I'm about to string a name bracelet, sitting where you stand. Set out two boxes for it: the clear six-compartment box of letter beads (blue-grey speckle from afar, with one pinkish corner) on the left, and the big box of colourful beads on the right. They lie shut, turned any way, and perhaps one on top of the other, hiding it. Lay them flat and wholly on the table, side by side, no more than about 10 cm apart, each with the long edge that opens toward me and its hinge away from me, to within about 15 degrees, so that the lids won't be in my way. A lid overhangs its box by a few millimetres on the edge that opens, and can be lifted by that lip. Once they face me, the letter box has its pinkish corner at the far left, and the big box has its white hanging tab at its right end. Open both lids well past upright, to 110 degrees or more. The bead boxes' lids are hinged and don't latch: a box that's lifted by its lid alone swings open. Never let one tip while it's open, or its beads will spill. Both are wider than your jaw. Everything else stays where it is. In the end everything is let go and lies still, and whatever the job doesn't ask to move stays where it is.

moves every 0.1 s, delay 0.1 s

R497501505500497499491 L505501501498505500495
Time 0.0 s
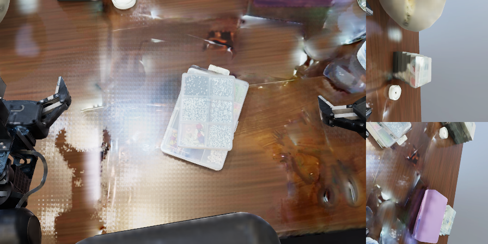C575 R567673315464559573590500544107e579667205 L428672320501527596600498500107e436669185

R495502511499493498491 L511502501496510501495
R494502514499491498493 L510501502495511501500e465495508
R495501514499492497488 L510500501496510501493e464494507
R495502514499493497490 L508501499496510503494
R494502515499493498492 L511503498495510502500
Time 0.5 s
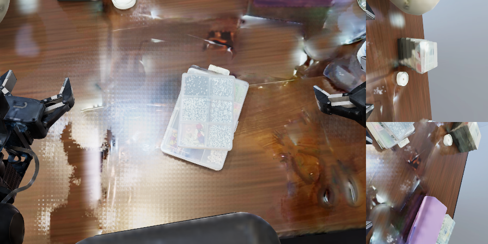C575 R564674320459561567584498554093e585666211 L433673320516534593599498484099e426668188

R495501513499494499500 L509501499496508501500
R496500513500494498490 L510499498497508501494
R495501514500494498490 L511501497497508502494
R494502514499494498492 L511501497497508502500
R494502514499494498500e514493519 L511501496497508501500
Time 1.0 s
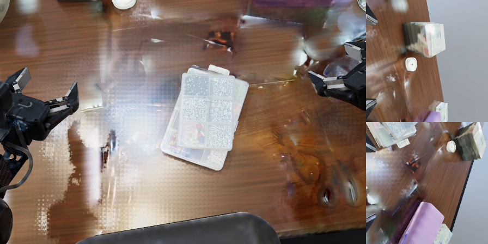C575 R562675327454564562578496563080e591664219 L438675319528541587595499470092e418666191

R496500511500495498500 L508500497498506501500
R498501511500495498488 L508501497497506502493
R495502512499494498488 L511502495497507502493
R494502514499494498491 L512501495497507502495
R494501514500494498500 L512502494496507502500
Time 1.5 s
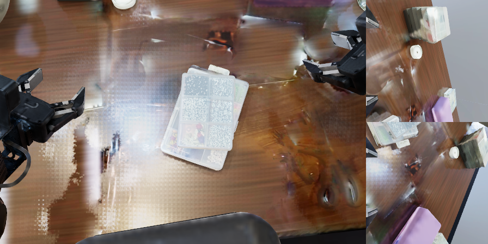C575 R559676332450566556571495570068e596661227 L442676317537546581591499459085e413664194

R494501514499494498500 L512501494497507502500
R497501509499496499500 L507500497498504501500
R496500509500496499486 L508501496498503502492
R494502510499494499486 L512502494497504502492
R492502512499493498490 L514502492497505502494
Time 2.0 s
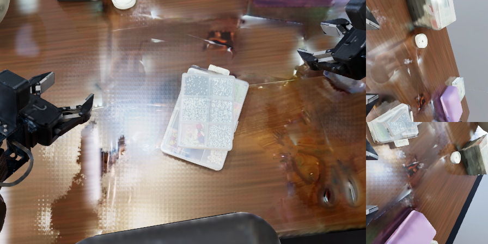C575 R556677338446568550564494576059e598659234 L447677314542552574587499451080e410663196

R493502514500494497500 L514502492497506502500
R492502513500494498500 L514502492497506503500
R494502511499494499500 L512502493497505503500
R494502510499494498486 L512502493497503502492
R494502510499495498486 L513502493497502502492
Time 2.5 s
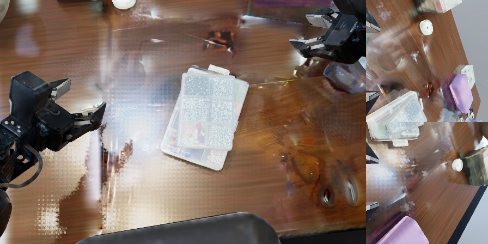C575 R553679343443570543555493583051e599656242 L453679310545558568583500445076e407662200

R492502509500495498490 L515502493498503502495
R492502509500494498500 L515501492498503502500
R492502509499494498500 L513502492497502502500
R493502510499494498500 L514502493497502502500
R495501508500495499500 L512501494498502501500
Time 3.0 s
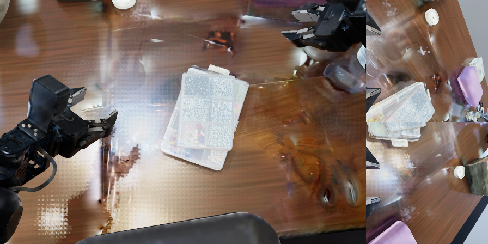C575 R548680347441572536546493588040e599653249 L459680306545564563581500442070e408662203

R495502506500496499485 L512501494498501501492e500500507
R493503505499496498485 L513502493498500502492e503501508
R492503505499495498490 L513502493498500502494
R492502506499495498500 L515502493498500501500
R493502506499495498500 L515502493497500501500
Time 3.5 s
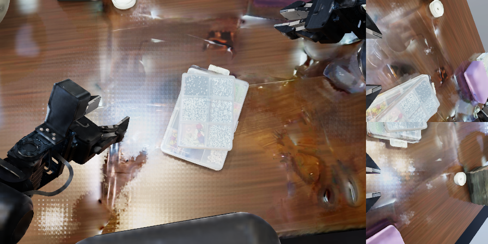C575 R545682350440574530538493592026e598651254 L465682303543568560581500442062e410664206

R492502506500494498500 L515502493497500502500
R493503506500495498500 L515501493498500502500
R496502503500497499500 L510500496
R495501502499497499486 L510501496499499501492
R492503501499496499486 L511502494498498502492e492495513
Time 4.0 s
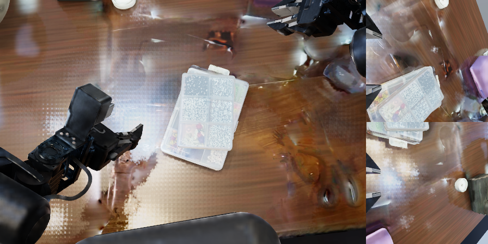C575 R541683352440576525531493595024e597649259 L471683300541571557582500442061e416666209

R490503502500495499490 L510503495497497502494
R490503501499494499500 L506503498497496502500
R490503501499495499500 L510504496497497502500
R490503502500495499500 L512504494497498502500
R490504501499495499500 L514504493497498502500
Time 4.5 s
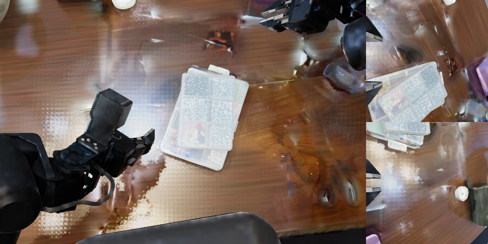C575 R537685352440578519522493597012e595648262 L476685296535575556585500447054e415665215

R493503501499496499500 L510504495
R492502500500496499493 L512504495498498500494e505501504
R491503499499495498493 L512504495497496501494e508502505
R489504497499495498500 L514505494496497501500
R489503498500495499500 L515505494497497501500
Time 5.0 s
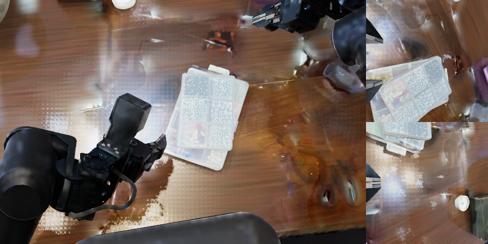C575 R534687352441580513514494599002e593647265 L481687294530579554588500452049e419666218

R489504498499495499500 L515505493497496501500
R490504498499495499505 L516505492497496501500e497497507
R490503498499495499505 L515505493497497501500e489494510
R491504497499495499500 L511506494497497502500
R490504496500495499500 L513505494497495501500
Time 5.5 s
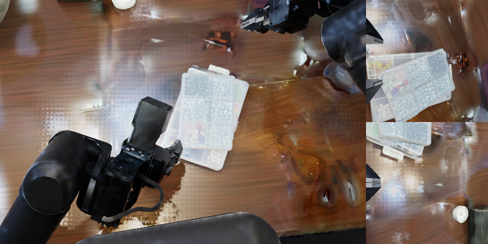C575 R529689351442581507505495600001e591647268 L488689291523582553591500459049e421667220

R489504495499495498500 L516505493496495501500e503499508
R489504494499495498500 L516505492496495501500e498497510
R489504495500494499500 L512506494497495502500
R491504495499495499500 L512505494497496501500
R491504494499496499500 L513504495497496500500e478482529
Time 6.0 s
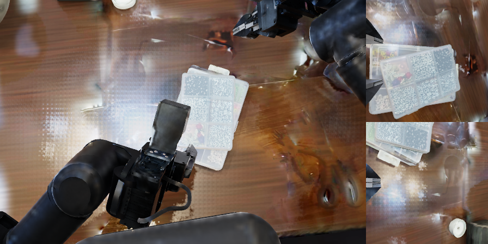C575 R524691348444583501496496600001e589646269 L494691288516585550595499469049e423666224

R491503494499495499500 L509505497498496502500
R491504493499495499500 L509505497498496503500
R492503494500496499500 L509504497498496502500e485473539
R493503494500496499500 L505504499499497503500
R493503495499496499500 L506504498499498502500
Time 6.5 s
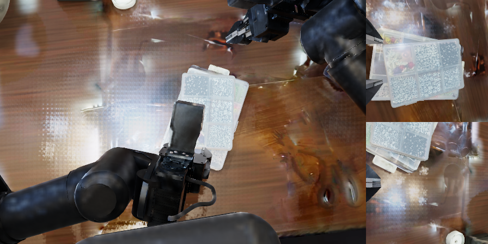C575 R521693345446584496489497599001e587647270 L500693286511588546598498479049e414655240

R493502495499497499500 L505503499499498502500
R495501497 L504501499e499485518
R496501497500498500500 L503501500500499501500
R496501496 L505502499499498500500
R495502495500498499500 L506502498498497500500
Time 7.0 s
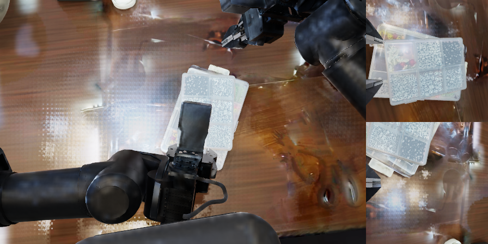C575 R519694343447584494485498599001e586647271 L502695286508589545599499483049e414648249

R495502495499497499500 L505502499e504486517
R495502495499497500500 L504502499500498501500
R496501497 L504502499499498501500
R496502496500498500500 L505502498499498501500
R495503495500497499500 L504501500499498501500e506489513
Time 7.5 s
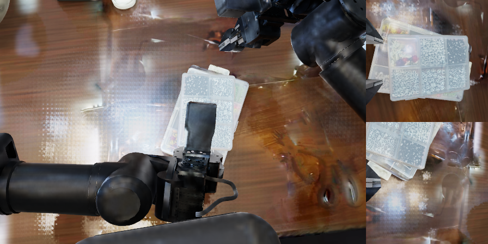C575 R518695342448585491481498598001e586647271 L505696285506590543599499489049e416644255

R495503495499497499496 L504501499499498501500
R495502495 L504502500
R496501496500498500500 L505502499499498500500
R496501496 L505502499499497500500
R496502496499498499500 L504502499499498500500
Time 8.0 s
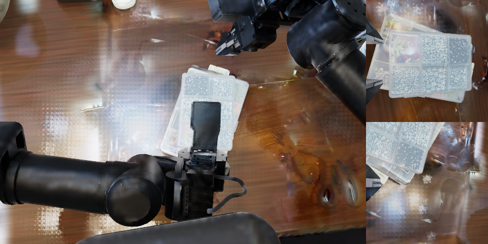C575 R516696340449585489478499597000e585647271 L507696285503591541600499493049e419641259

R497502497 L502501499
R498501499 Le502495505
Le502495505
hold
hold
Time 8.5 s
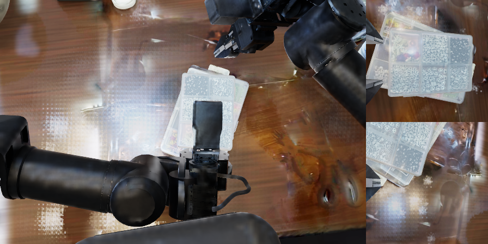C575 R515696339450586488476500597000e585647271 L507697285502591541600500495049e420639261

hold
hold
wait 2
R500506499 L500507500
R500511499 L500513500
R500510498 L499510500
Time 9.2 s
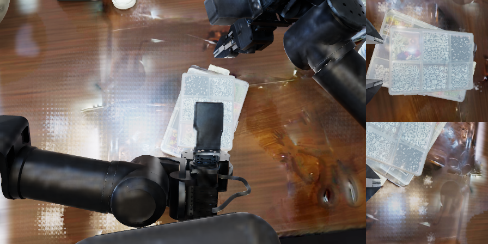C575 R515697339450586488476500597000e584647271 L508698284503591541600499494049e421639262

R500511497500500501500 L499510499e503493507
R500513498 L500512500e504491508
R501511498 L498510502
R500507497 L498507504
R499506495 L499505505
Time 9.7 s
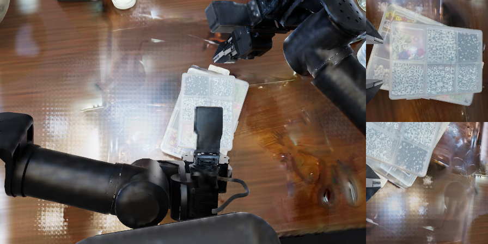C575 R515702338449585488476499597000e584649270 L508703284503591540600499494049e422637263

R499504492 L499503508e504491508
R499502490 L500502509e504488510
R501501492 L499500511
R502502493 L499499509
R502502494 L499499508
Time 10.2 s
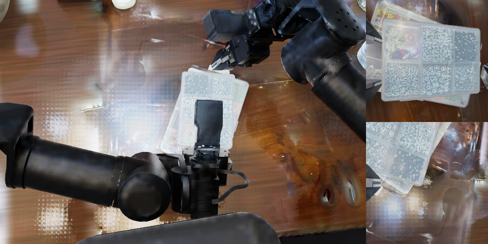C575 R514703334449585488476500597000e585650268 L508704287503592540600499494049e423634266

R502502494 L500498508
R502502494 L500498508e504489508
R501503492 L500497510e504487509
R500503491 L499496512
R499503490 L499496513
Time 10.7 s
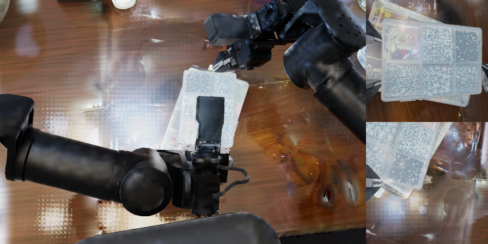C575 R515703334449586490477498597000e587650266 L509704288503592538600499493049e424631268

R498500490 L498493513
R498496490 L498489512503499500500
R497494490 L498486512503499500500
R497493491 L498485513503498500500e500485507
R497496491 L499488513503498500500e501487507
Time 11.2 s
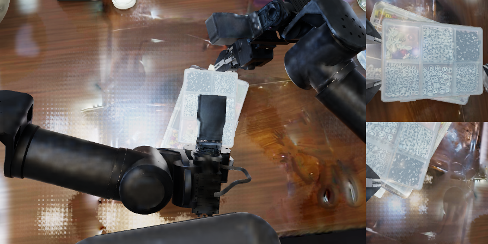C575 R515701333450586491478497598000e588650266 L508702288503593538600500492049e424630269

R498499492 L499492514504498500500
R497502490498498500500 L499495512503498499500
R497502490498497500500 L498495512503498499500
R497503490498497500500 L498495512503498499500
R497503490497498500500 L498495512503498499500
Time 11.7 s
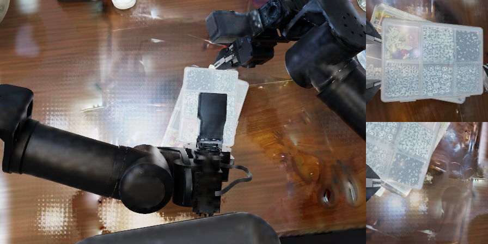C575 R515700334450586492478496597000e588650266 L509701288503593538600500492049e424627270

R497503490497498500500 L498495512503498500500
R497503491497498501500 L498495513503498500500
R497503491497498501500 L498495513503498500500
R497503491497498500500 L498495513503498499500
R496503491498498500500 L498496512503498499500
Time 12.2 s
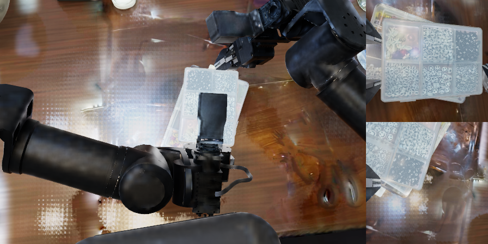C575 R516700333450586491478497597000e588650266 L509701288503592538600500492049e424627270

R496503490498498501500 L498496512503498500500
R496503490498498501500 L498496512503498500500
R496503490497498501500 L498496512503498500500
R496503490497498500500 L498496512503498500500
R496503490497498500500 L498496512503498499500
R496503490497498501500 L498496512503498499500
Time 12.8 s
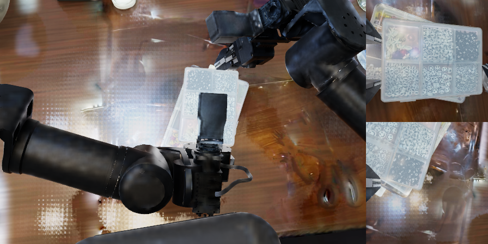C575 R516700333450586491478497597000e588650266 L509701288503592538600500492049e424627270

R493503489 L492495512503500500500
R491503488497500501500 L486495512503503500500
R490503487 L486495513503503500500
R489503487 L485495513503503500500
R488503487498499501500 L484495513503503499500
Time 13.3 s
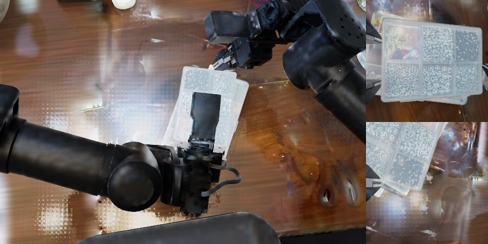C575 R515700333450586492480497598000e587650266 L505701288505592538599500486049e420625269

R487503486498500501500 L483495512503504500500e484481500
R487503486 L483495512503504500500e485481501
R487503486497500501500 L483494513503504500500
R486503486 L483494512503504500500
R486503486498499501500 L483495512503504500500
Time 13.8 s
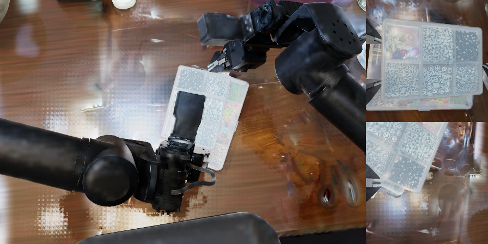C575 R512699332450586494484497599000e586652265 L498701288510593537597499476049e413618269

R486503486498500501500 L484495513503504500500
R485503486 L484494513503504500500
R486503485497499501500 L485494512503504499500
R486502485497500501500 L485494512504505499500
R485502485 L484494513504505500500
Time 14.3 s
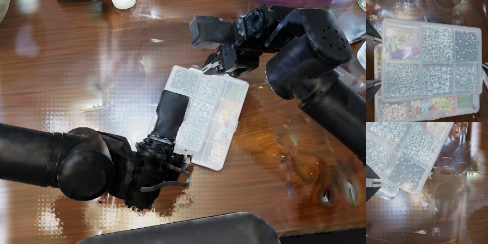C575 R509700331450587496487497599000e584653265 L491700288514593535594499466049e406613266

R484502485498499502500 L484494513503504500500
R490501493 L483499505500505500500
R493501495500502500500 L483500502500505501500
R492501495500502500500 L483499503501505501500
R491501494500502500500 L484499502501506500500e486496490
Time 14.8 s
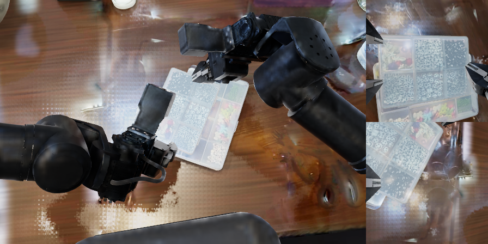C575 R503700326449586495488499599000e582655264 L484699291518591536590500457049e399608263

R491501494499502500500 L482500502500506500500e486496489
R491501494499502501500 L484499503500505500500
R492501495 L484498504501505501500
R492501494500502500500 L484500503500505501500
R492501494 L483500503500505500500
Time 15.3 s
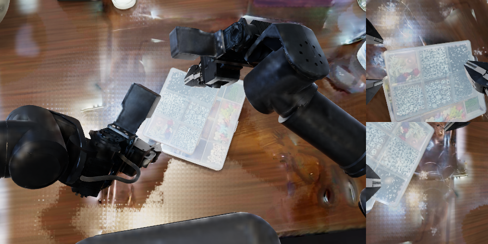C575 R499700324448586497492499600000e580656263 L477699292522591534584499446049e394605258

R491501493500502500500 L482500505501505500500
R492501495 L482500504501505501500
R491501494500502501500 L483500503500505501500
R491501494 L483500504500505501500
R491501494499502500500 L482500505501506501500
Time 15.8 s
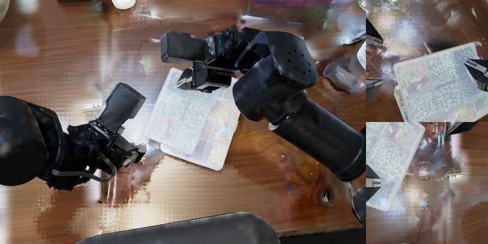C575 R495700322448585499496499600000e577657262 L470699292526591531578499437049e389601254

R491500494499503500500 L483500504500506501500
R490500494 L482500504500505501500
R491500494500502500500 L483499505501505500500e491500488
R492500495 L483500504500505500500e491501488
R490500494500502501500 L484500504500505500500
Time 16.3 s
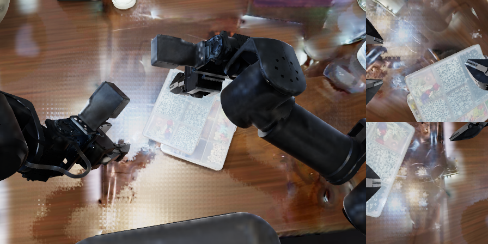C575 R492700320448586501500499600000e574659262 L462699293529591528570500428049e386599250

R490500494 L484499505501505501500
R490500493500502500500 L483499505501505501500
R491500494 L483500504500505500500
R490500494500502500500 L482501504500505500500
R490500495500503500500 L482501505500506501500
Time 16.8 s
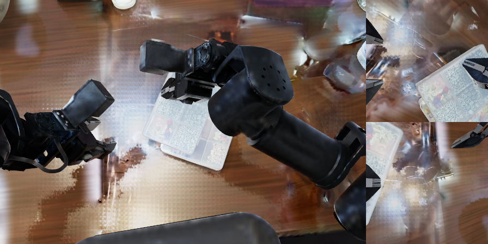C575 R487700318449586503503499600000e570660261 L455698295533591525561499421049e383598246

R489499493 L483500504500506501500
R489499493500502501500 L483500505501505501500
R491500494 L483500504500505501500
R490500493500502500500 L484500504500505500500
R490500494500503500500 L484500506501505500500e494502490
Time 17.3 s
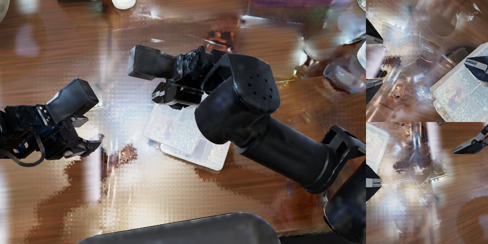C575 R482700315448586505507499600000e566661260 L448698296535591520551500414049e381596243

R488499493 L483501505500506500500
R489500493500502500500e494500502 L483500504500506500500
R491500494500502500500e495499502 L485500504501504500500
R490498495500502500500 L485500504500505501500
R489499495500503501500 L484501505500506501500
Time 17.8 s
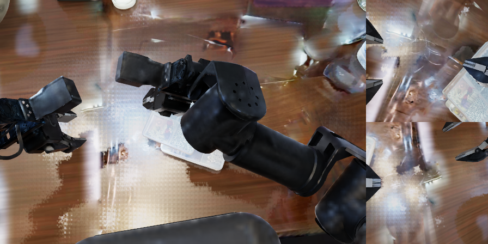C575 R478700312449586507512499599000e563661260 L441699297537591516540500408049e379596239

R487499494 L483500506501506500500
R489500493500502500500 L483501504500506500500
R491500494 L485501504500504500500
R490500494499502500500 L486500505500504500500
R489500495500503500500 L484500505500506501500
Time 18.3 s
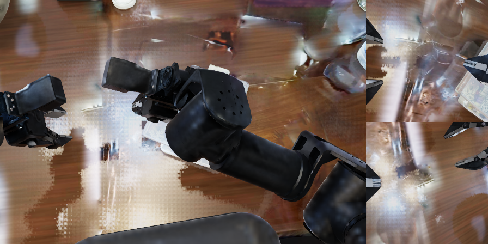C575 R472699310449585509515499599000e558662259 L435699299539591511529499404049e378596237

R487500494500503500500 L483501506501507501500
R487500492 L483501505501506500500e497504495
R491501494499502500500 L486501503500504500500
R491501494500503500500 L487501504500504500500
R489501493 L486500505500506500500
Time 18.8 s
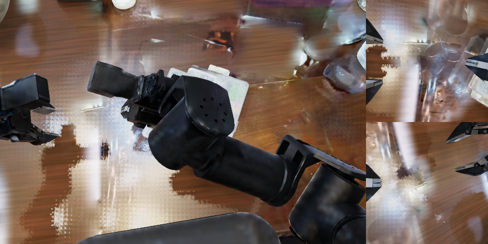C575 R467699307449585511520499598000e552663258 L428699301540591507517500402049e377596236

R486501491499502500500 L484501505500507501500
R487500493500503500500 L484502505500507501500
R491500494 L489502504500505500500
R491501493499502500500 L488502503500504500500
R490502494 L487502503500506500500
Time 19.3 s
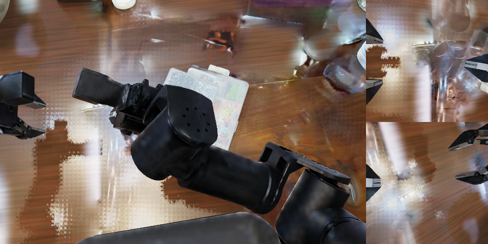C575 R461698305450585513523499597000e546663256 L422698303541591502506500400049e378597237

R490501494 L489502503500504501500
R497504499 L495506501
R501507501 L499509500
R501512500 L499513499
R501516499 L498515499
